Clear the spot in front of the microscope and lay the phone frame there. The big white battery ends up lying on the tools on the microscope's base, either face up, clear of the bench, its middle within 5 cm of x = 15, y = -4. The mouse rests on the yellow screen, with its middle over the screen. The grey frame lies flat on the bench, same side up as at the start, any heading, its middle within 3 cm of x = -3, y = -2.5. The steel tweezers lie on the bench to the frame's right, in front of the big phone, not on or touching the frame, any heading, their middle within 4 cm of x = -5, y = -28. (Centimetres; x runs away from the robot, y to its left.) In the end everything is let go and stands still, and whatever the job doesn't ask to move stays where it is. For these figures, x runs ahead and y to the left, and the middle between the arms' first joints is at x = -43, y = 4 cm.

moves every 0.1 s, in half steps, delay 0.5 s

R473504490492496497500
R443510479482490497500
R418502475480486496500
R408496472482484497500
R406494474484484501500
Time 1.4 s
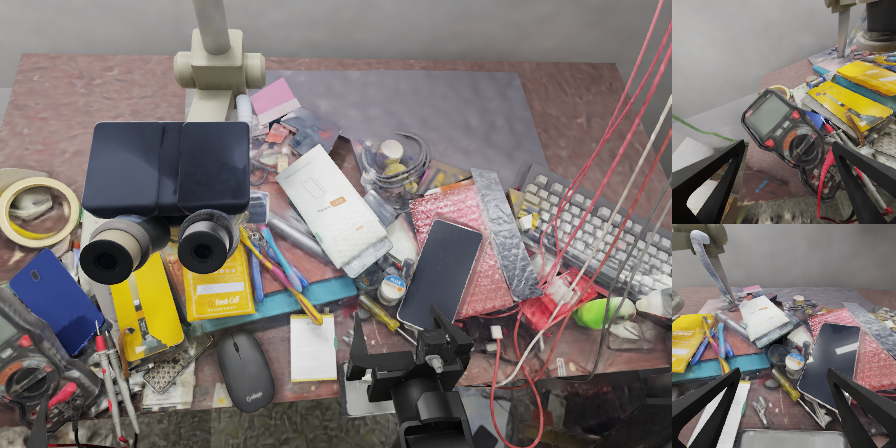C566 R530631280491537592600500510099e552629162 L417628256491533594595533497099e406622135

R439490487492490501500
R439490489492490499500
R431498482484488497500
R409498479482486499500e473504530
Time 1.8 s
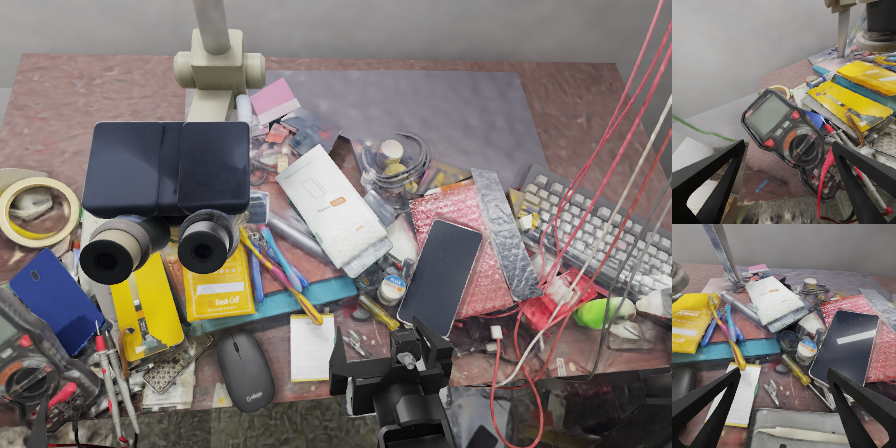C566 R520635275487553584599497516099e550629162 L417628256491533594595533497099e406622135

R433490489492490501500e488502527
R437494489492488499495
R437508479484488495495
R421508480482486497500
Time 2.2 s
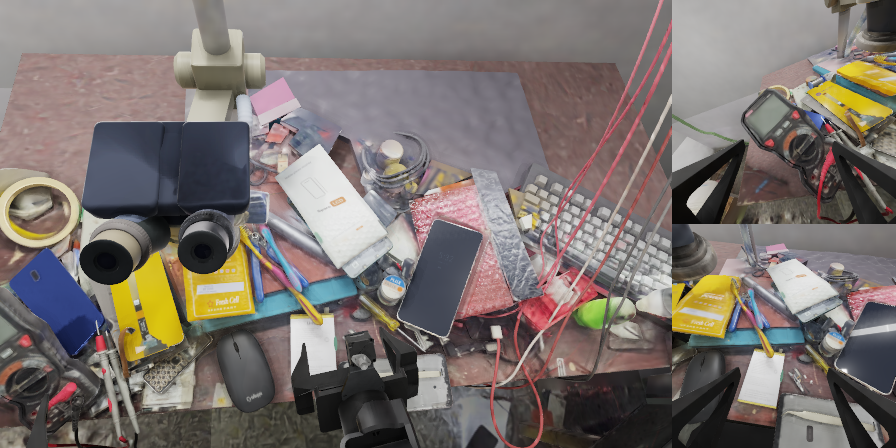C566 R510637271484563576597497523099e546630164 L417628256491533594595533497099e406622135

R431504486488490501500
R447508490490492499500e494500530
R455514486488492497500e503498532
R455512490490488495500
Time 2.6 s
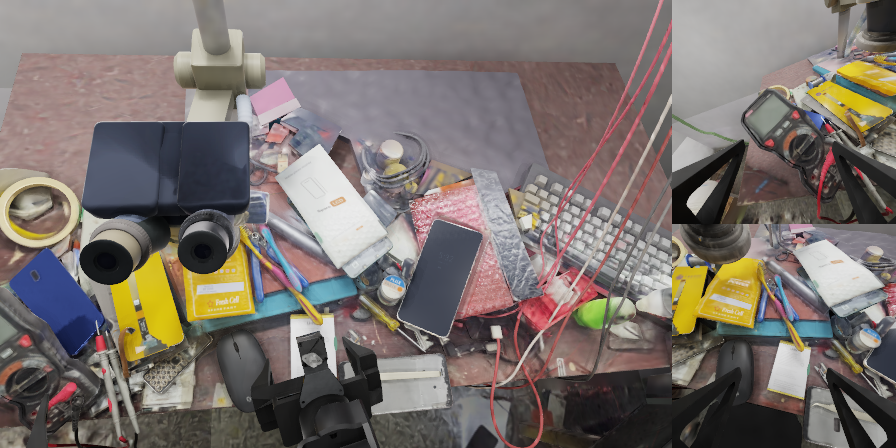C566 R500638267481571568595497530094e543630168 L417628256491533594595533497099e406622135

R474516494492494495500
R476516494492494497500
R477512492492494497500e506498523
R476508496494496498500e508498527
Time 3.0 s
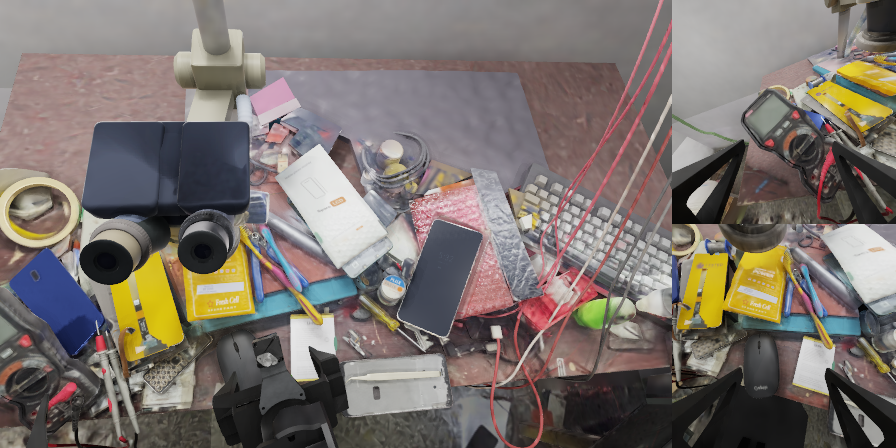C566 R488638264477576561594500535094e539630172 L417628256491533594595533497099e406622135

R474506496496494498500
R484514495494496496500
R486514495494496498500
R486508499e507498515
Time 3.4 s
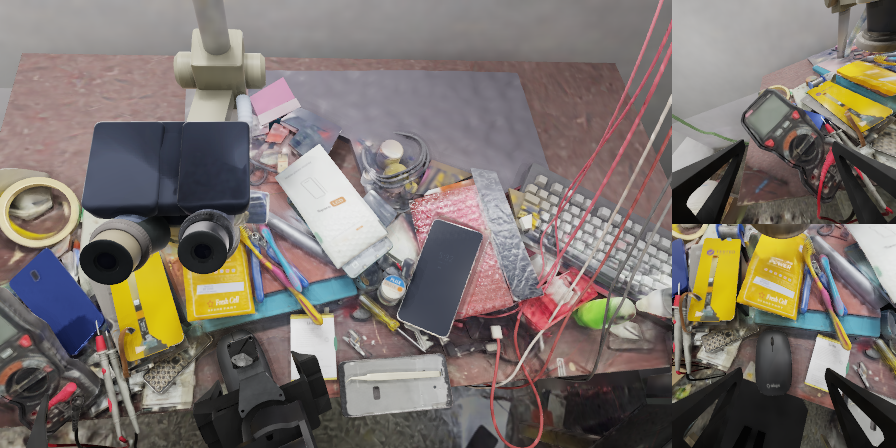C566 R485640262477579556593501537094e539630175 L417628256491533594595533497099e406622135

R492504501e509498515
R494506500
R500510500
R498510498
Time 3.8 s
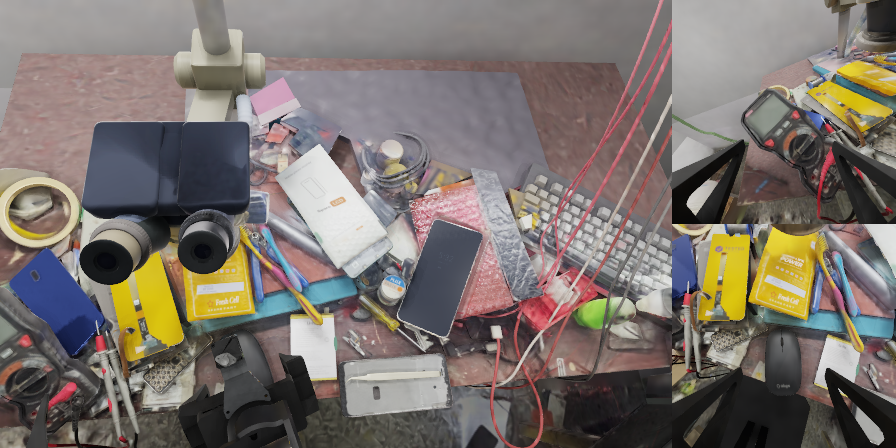C566 R482641261477581554592501539094e539630177 L417628256491533594595533497099e406622135

R500508498
R500504500
hold
hold
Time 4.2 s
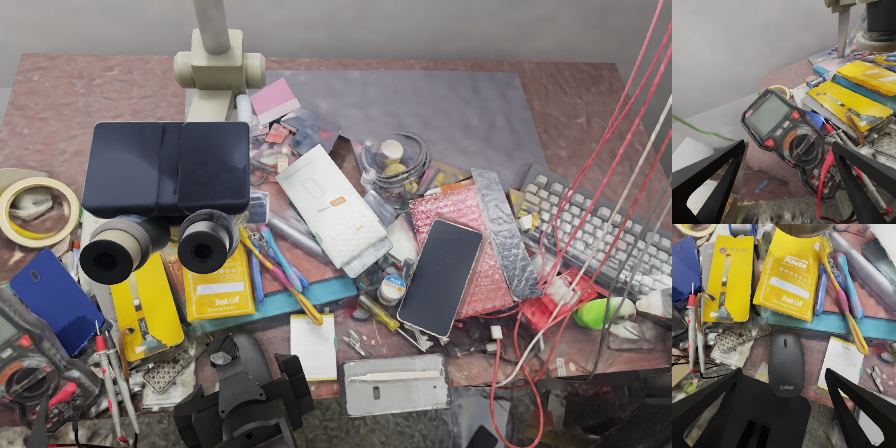C566 R481640262476581554592501539094e539630179 L417628256491533594595533497099e406622135

hold
hold
hold
R497522516500496498495
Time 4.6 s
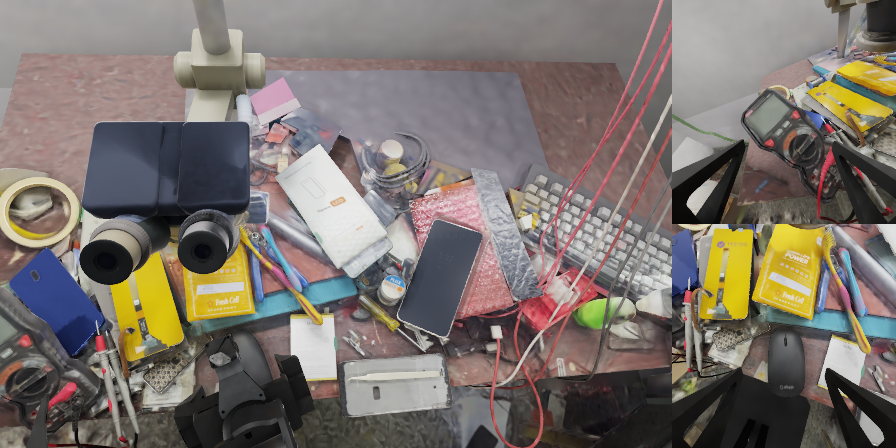C566 R481641261476581553592501540094e540630179 L417628256491533594595533497099e406622135

R493546532500492498495
R500570530498496498494
R505580518
R506570504e514498505
R506542498494500498490e514498505
R508514499500498496495
R500496502502500500490
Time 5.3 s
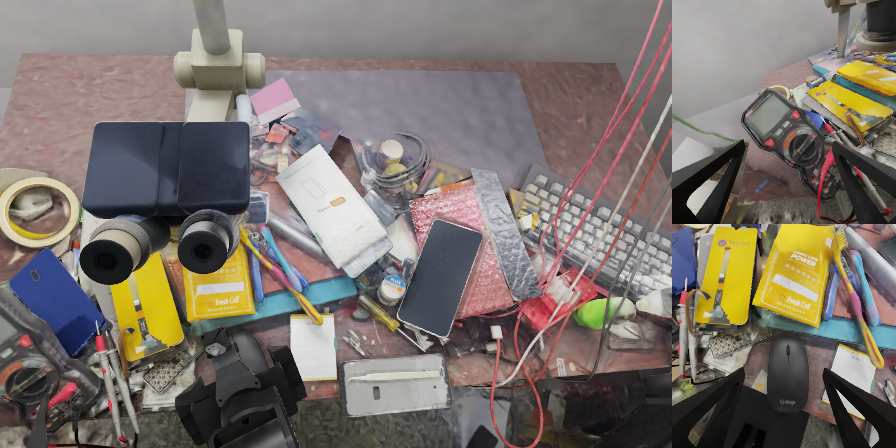C566 R479647266474580554590500543088e541629182 L417628256491533594595533497099e406622135

R498498500500500500490
R498498500500500500490
R498498500500500500490
R498498500500500500490
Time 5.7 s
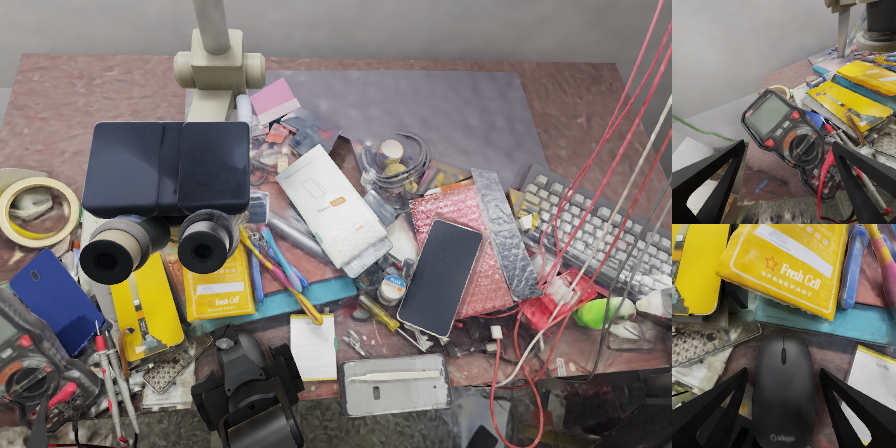C566 R480656267475581552590500543078e542629183 L417628256491533594595533497099e406622135

R498498500500500500490
R498498500500500500490
R498498500500500500495
R498498500500500500495
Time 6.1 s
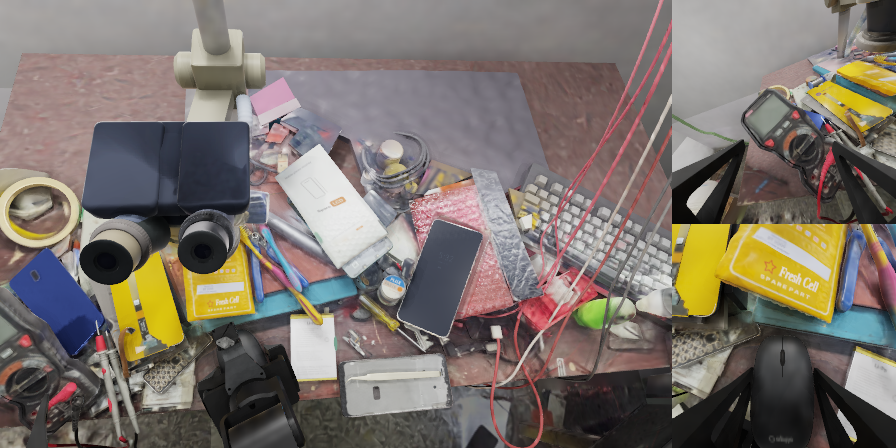C566 R480656267475581552590500543062e542629183 L417628256491533594595533497099e406622135

R500480500500500500495
R500462500500500500505
R502434494
R503408492508500505500
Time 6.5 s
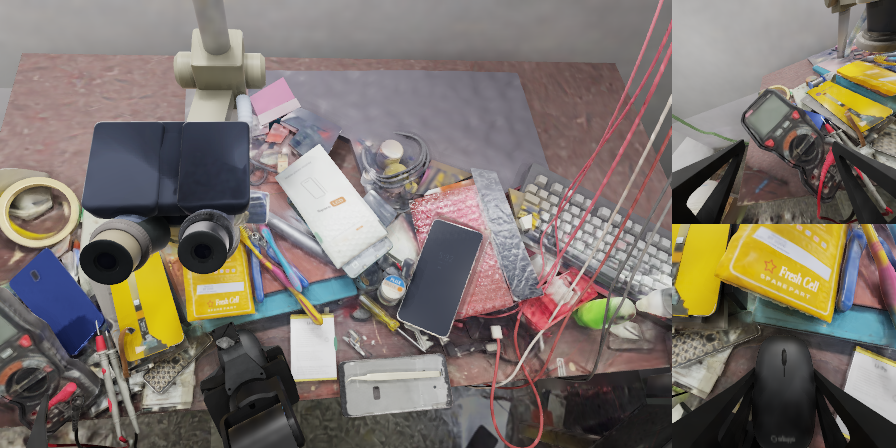C566 R480656267475581552590500543060e542629183 L417628256491533594595533497099e406622135

R498426500510500505500
R496458504508500505500
R498486502
R498488502
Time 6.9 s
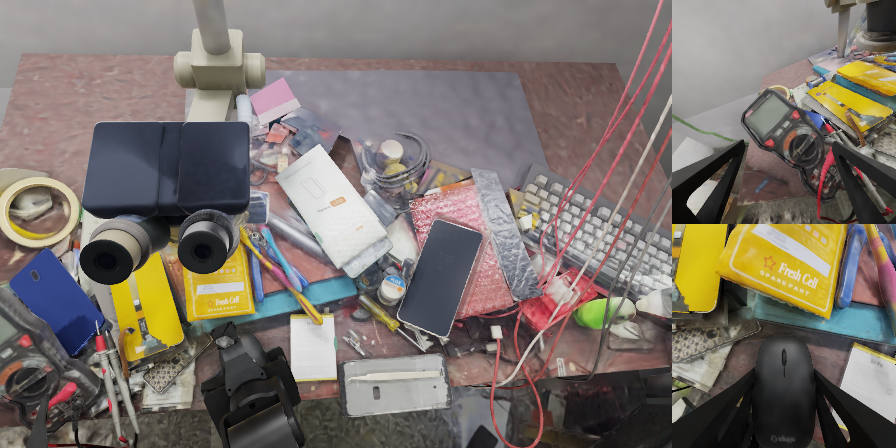C566 R481653265477584549590500544060e542629184 L417628256491533594595533497099e406622135

R496488502
R496488502
R498490502
R500494500
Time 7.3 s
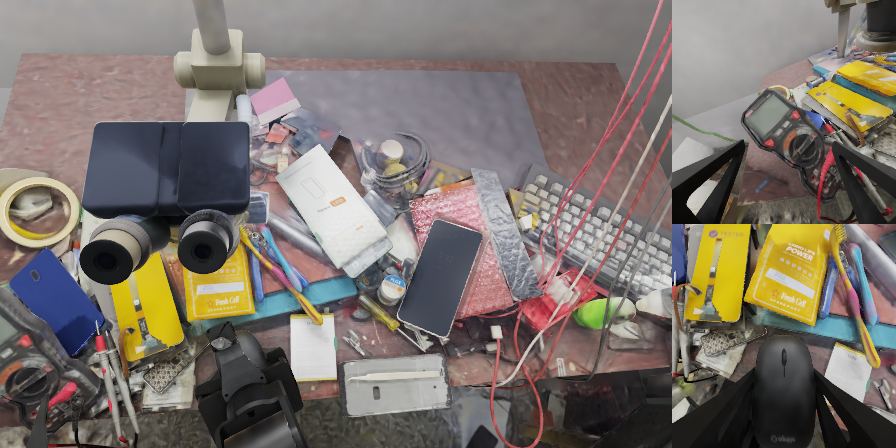C566 R481645265475582551590500543060e542629184 L417628256491533594595533497099e406622135

R500496500
hold
hold
hold
R486476495500490498500
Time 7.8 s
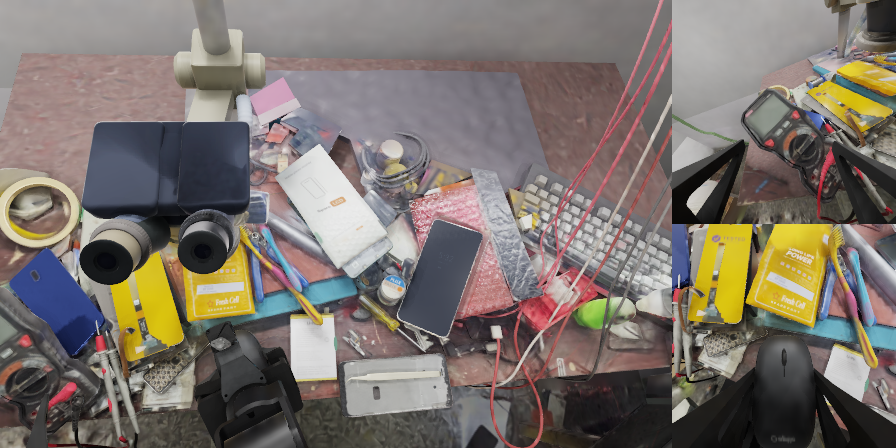C566 R481644265475582552590500543060e542629184 L417628256491533594595533497099e406622135

R473454488502482498500
R450444502506476500500
R439454513506476500500
R438470517504478498500
R430490518500480498500e479482564
R424510520496480498500e475478566
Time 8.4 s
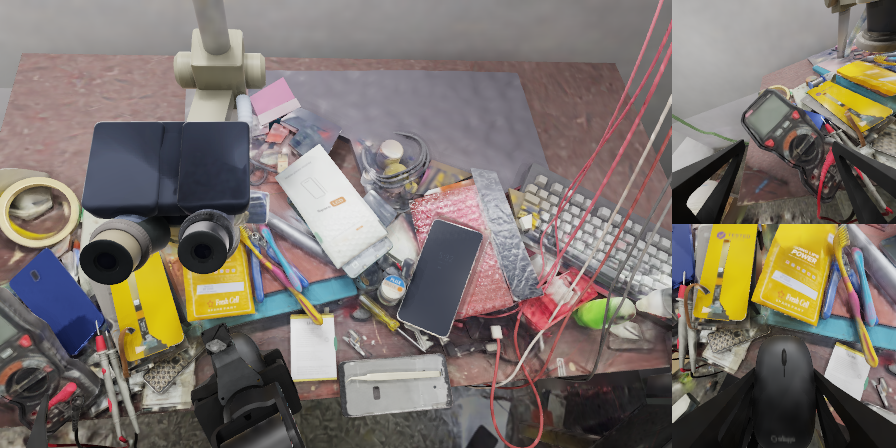C566 R478640263473582550587499549060e542628186 L417628256491533594595533497099e406622135

R427516528498480494500
R454516518496490496500
R452518520494490498500
R445522530496486498500e477472556
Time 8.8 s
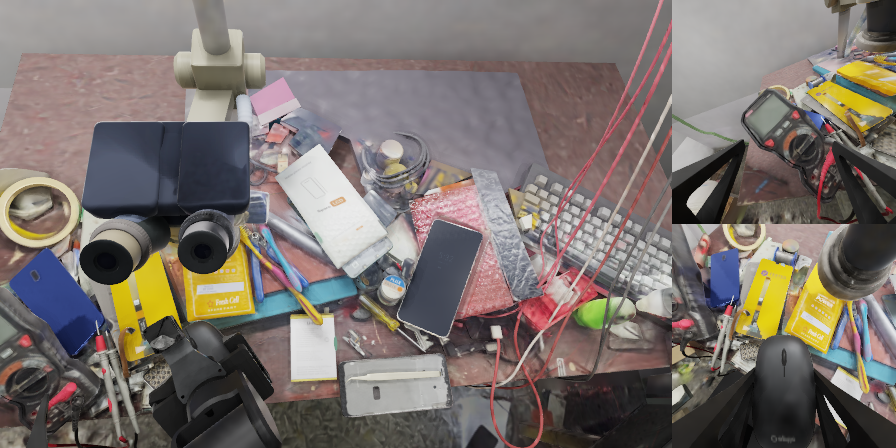C566 R467632266464580549579497562060e539626196 L417628256491533594595533497099e406622135

R436520547498484496500e472460574
R461516533498490494500
R471526534494496496500
R469532540496494498500
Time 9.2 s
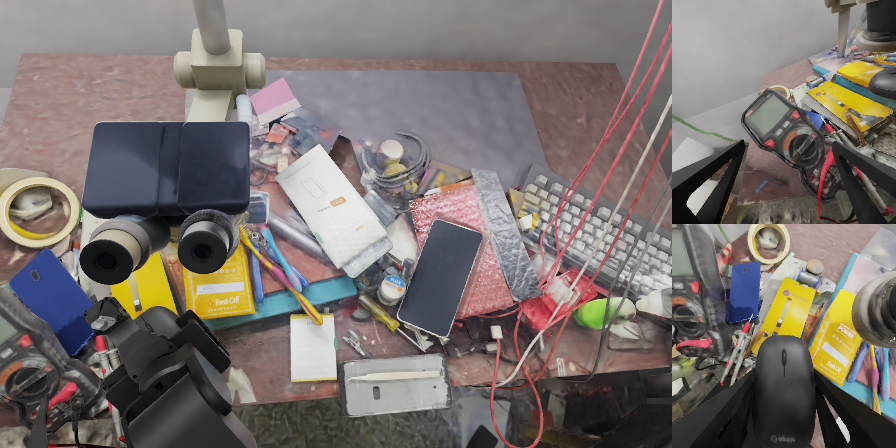C566 R456632270461580545571496570060e535621207 L417628256491533594595533497099e406622135

R468534548494494496500e480462555
R474522546496496496500e484458555
R490520527498498494500
R497534512494500496500
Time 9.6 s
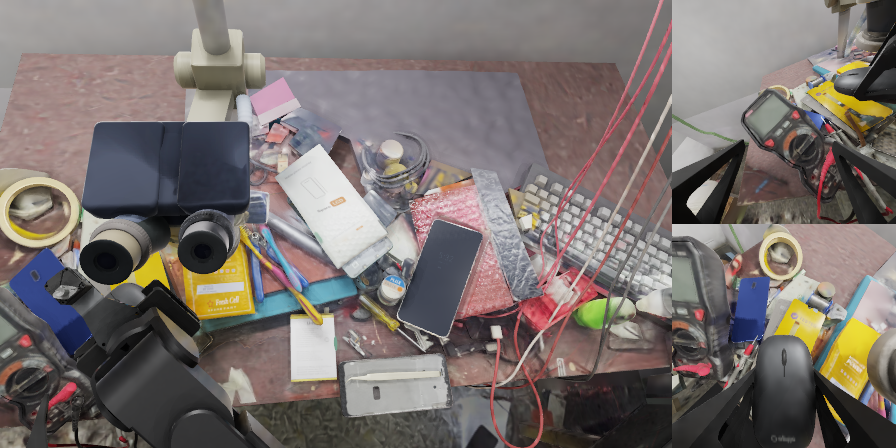C566 R447634279457580543565494576060e531615219 L417628256491533594595533497099e406622135

R492536505
R492540505
R491530507496498498500e497484518
R491522507e498482520
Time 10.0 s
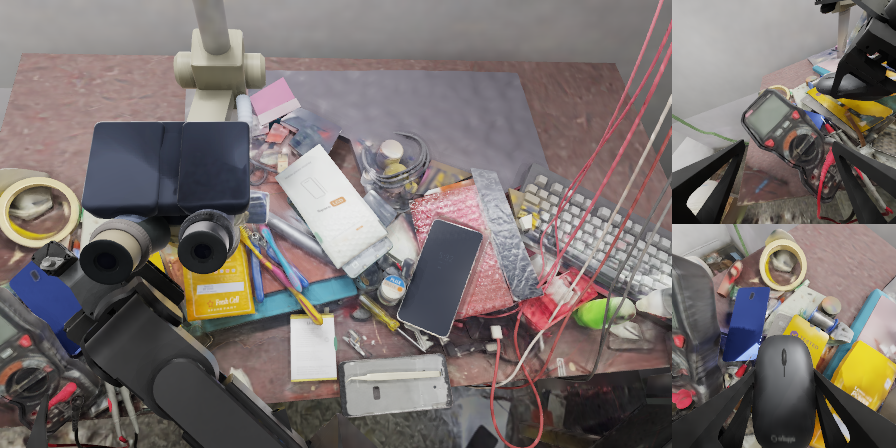C566 R443635287457580542563493578060e529611224 L417628256491533594595533497099e406622135

R499522512
R505528512
R505532508
R504524506
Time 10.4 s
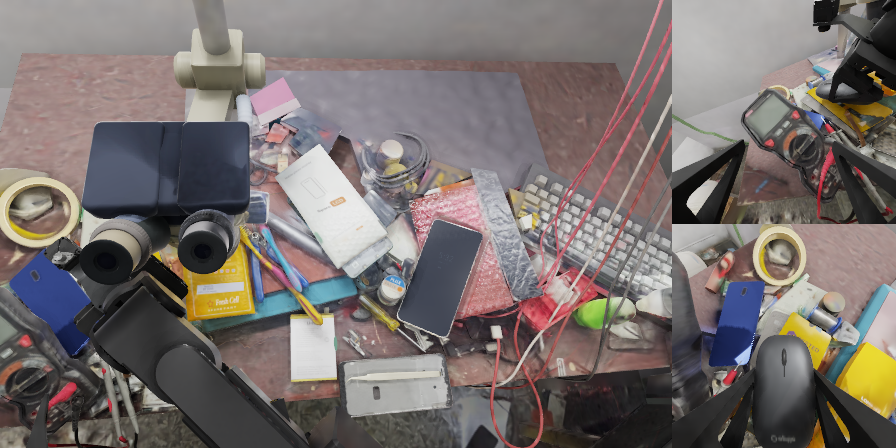C566 R441640288456581540562495578060e528609226 L417628256491533594595533497099e406622135

R502514504e501490512
R498510502e501490510
R504510504
R508512505
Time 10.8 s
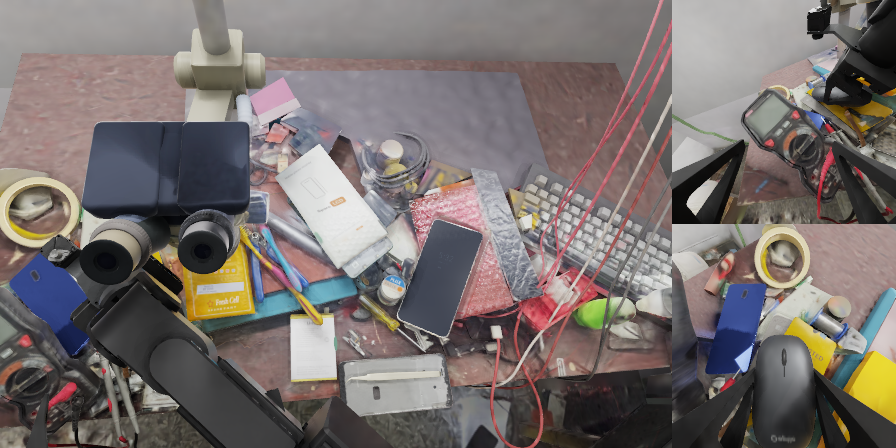C566 R441643290457581540561494579060e528607229 L417628256491533594595533497099e406622135

R510514505
R508510503
R504504502
hold
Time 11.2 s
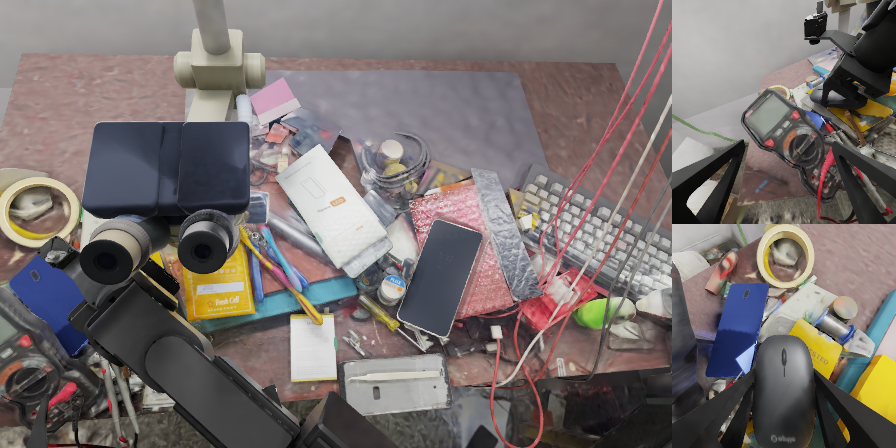C566 R439642289456580539560494580060e527606229 L417628256491533594595533497099e406622135

hold
hold
hold
hold
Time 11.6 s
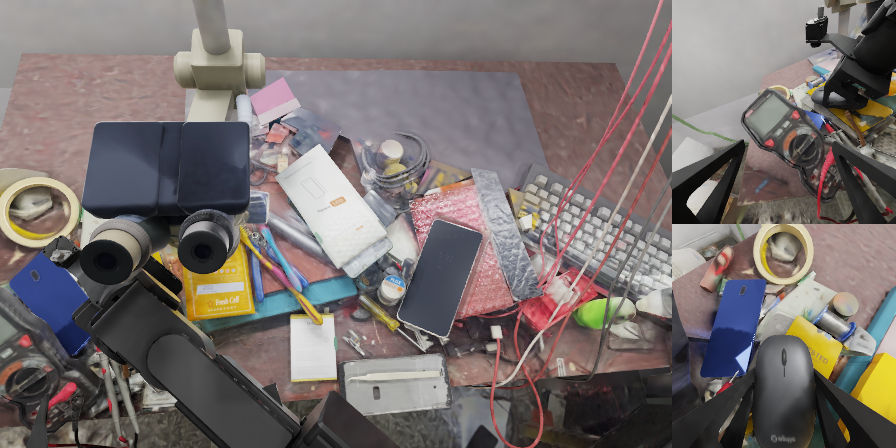C566 R440644289457581539561494579060e527606230 L417628256491533594595533497099e406622135

R500500500500498500520
R500500500500498500520
R502500502500500500513
hold
hold
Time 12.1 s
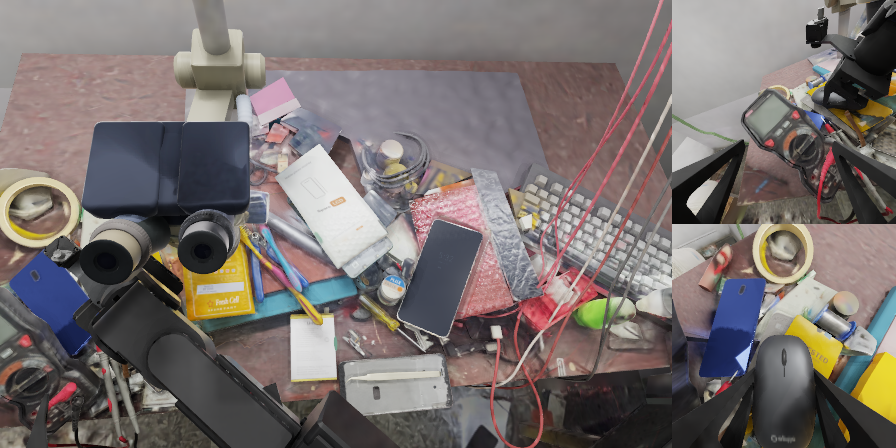C566 R440644289457581539561494579063e527606230 L417628256491533594595533497099e406622135

hold
hold
R515480489
R528460478
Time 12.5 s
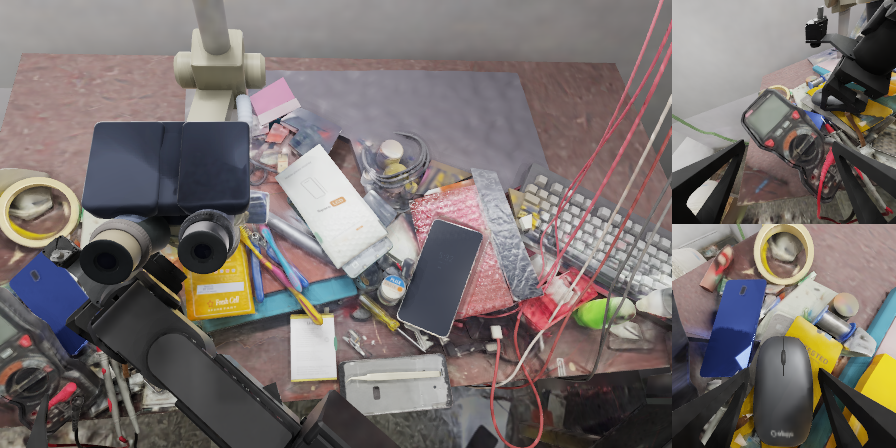C566 R440644290457581539560494579078e528606230 L417628256491533594595533497099e406622135

R543456465506506502500
R550470452506514504500
R549488438502514504500
R551492440502514504500
R552486450506518504500
R557490446506518504500
R533494461502510504500e531518466
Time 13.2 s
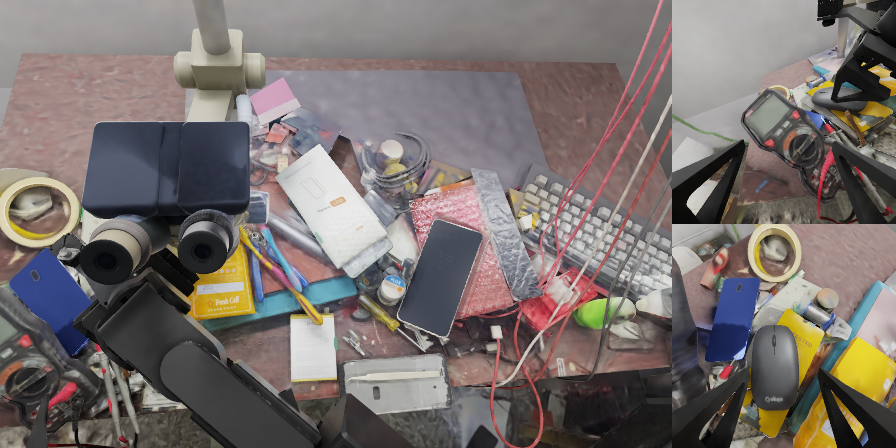C566 R449638284462582542566492575078e535610225 L417628256491533594595533497099e406622135

R539494467502512504500e531514468
R553492468504520502500
R558494457504520502500
R564510455498522504500
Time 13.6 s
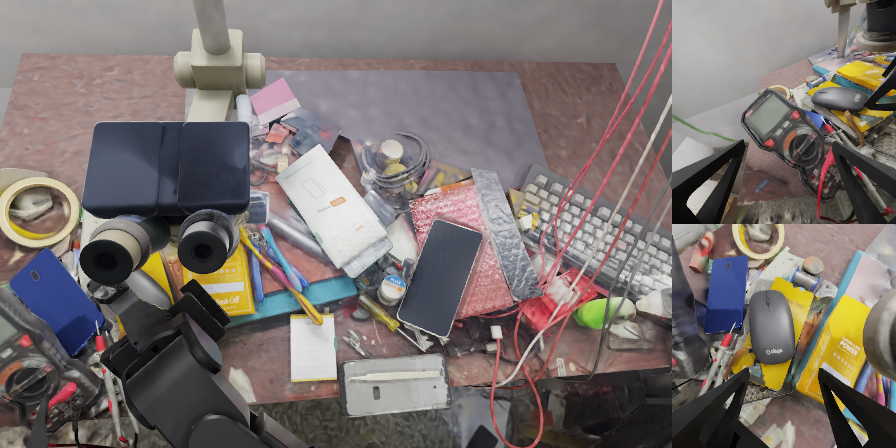C566 R460639275467581548575492565078e542616217 L417628256491533594595533497099e406622135

R571504472502528506500
R561496485504524506500
R559502485500524506500
R569502492500530506500
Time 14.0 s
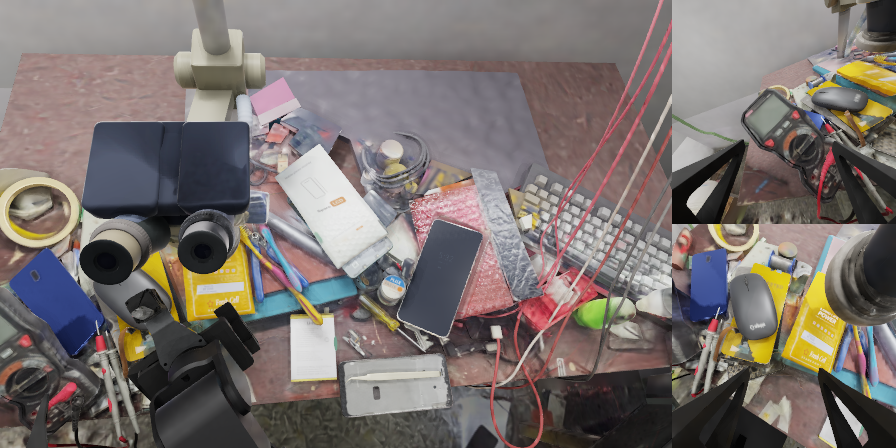C566 R468638271473581553583491555078e547619210 L417628256491533594595533497099e406622135

R557500495502522506500
R555504494500522506506
R555502494500524506506
R554500496502522504500
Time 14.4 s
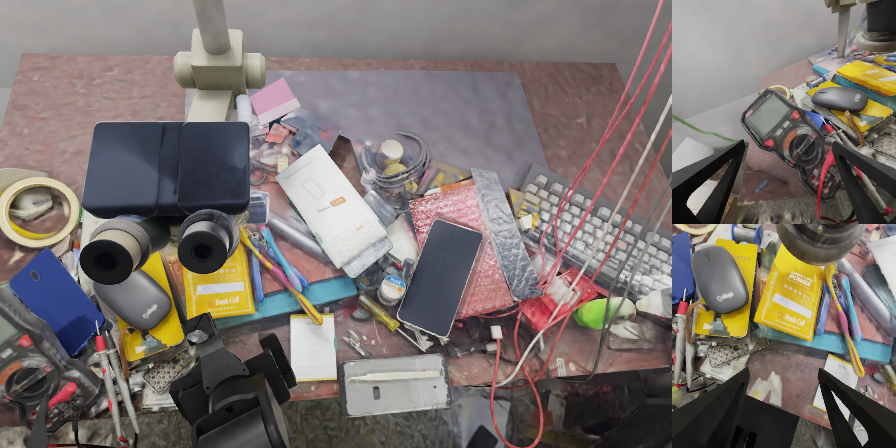C566 R480640268481580557592493540078e552622201 L417628256491533594595533497099e406622135

R537502493502514502500
R531500494502512504500
R529498494500512504500
R531498494500510504500
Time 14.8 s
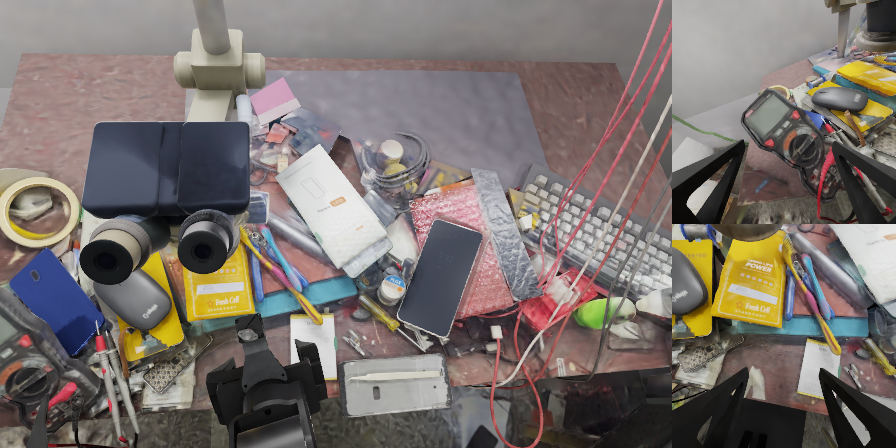C566 R491642268489580559597497523083e555624196 L417628256491533594595533497099e406622135

R525498494502508502500
R525498494502508502500
R519500493500508502500
R521498494500508502500
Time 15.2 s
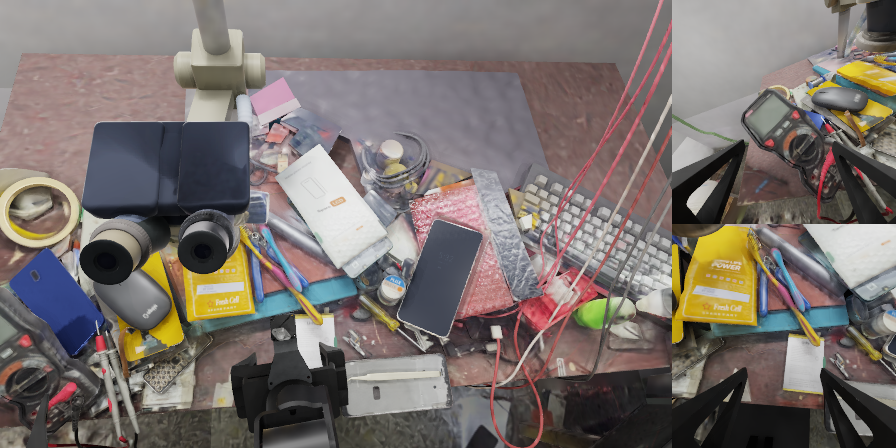C566 R497643269493580560599499514084e556624193 L417628256491533594595533497099e406622135

R521498494502508502500
R517498493
R511496493
R508494495
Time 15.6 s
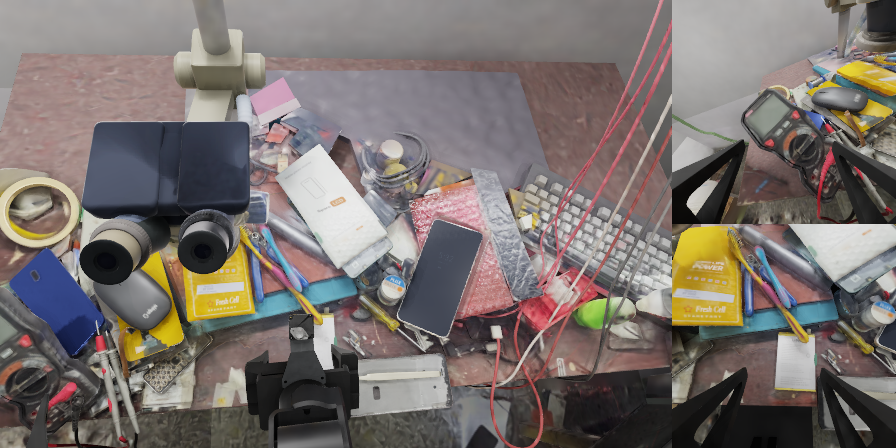C566 R501643269495580560600500509084e557625191 L417628256491533594595533497099e406622135

R506494495
R506494495
R506494495
R506496496
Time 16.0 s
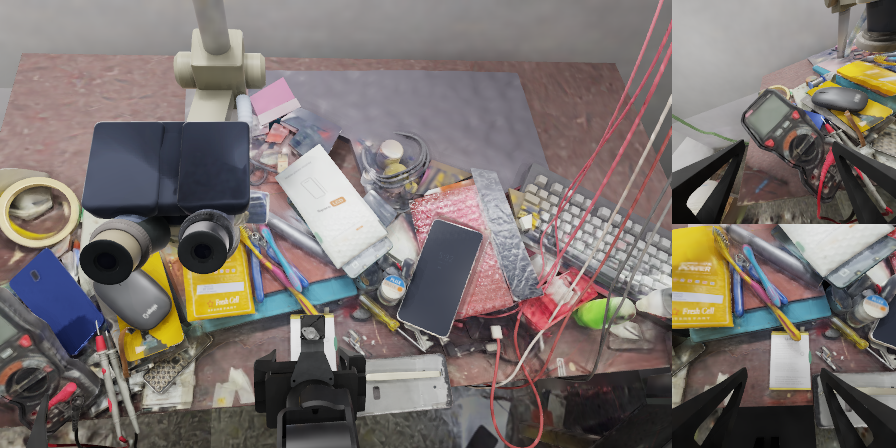C566 R503644268497580560600500505084e557625190 L417628256491533594595533497099e406622135

R504498498
hold
hold
hold
hold
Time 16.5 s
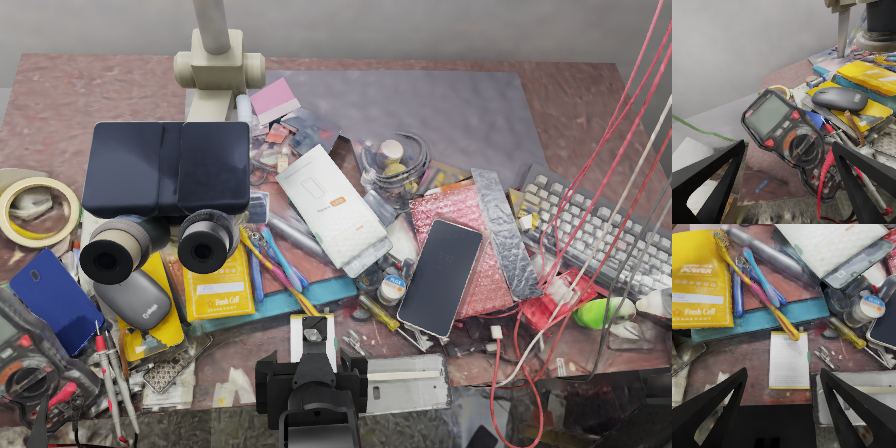C566 R503643268497580560600500505084e558625189 L417628256491533594595533497099e406622135

R503522510
R506538521
R509544515494500498500
R509546509494502498500
R505540510
R505542506494500498500
R502540500494500498500
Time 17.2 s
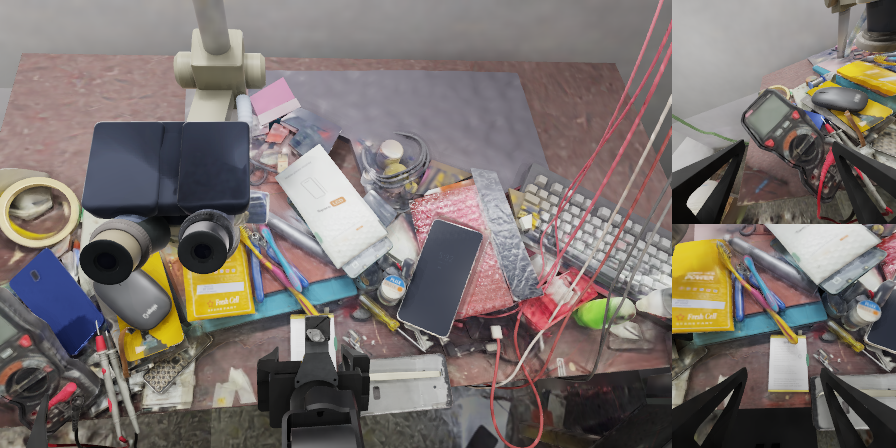C566 R503644270495578563600502505084e558625189 L417628256491533594595533497099e406622135

R500534500
R498532500494500500500
R498532500494500500500
R498530502
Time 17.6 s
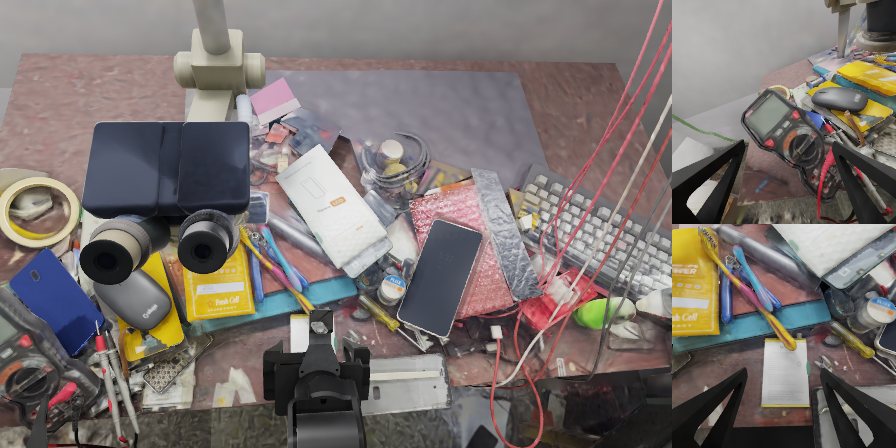C566 R505650272496578563600501505084e558625189 L417628256491533594595533497099e406622135

R496528500
R496524498
R496518498
R496514498
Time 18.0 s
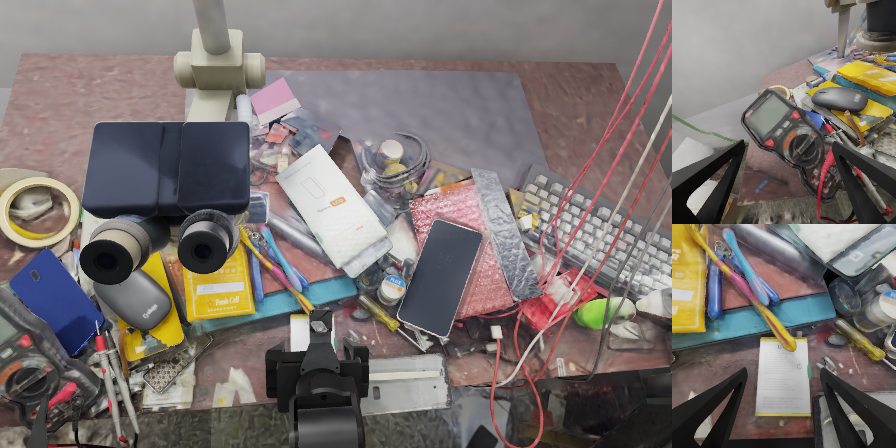C566 R505653273497578562600500505084e558625189 L417628256491533594595533497099e406622135

R494514498
R496514498
R494514498
R494508498
